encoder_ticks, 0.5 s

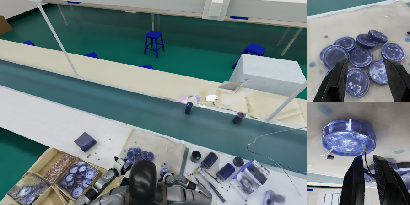R joints -4 -57 33 -54 -104 -51 44, 158 -85 33, 47 34 -81, -58 81 0, 12. L joints 45 75 25 -50 -61 14 -9, 204 134 135, 67 -57 -48, -65 -76 1, 43. Camera -103 -54 1101, 65 2 -76, 1 -100 -3
1999,1399,2422,1435,860,1463,2545,12,2555,2896,2334,1475,1355,2212,1943,43

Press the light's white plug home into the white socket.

1987,1382,2450,1441,863,1486,2551,10,2555,2896,2334,1475,1355,2212,1943,43
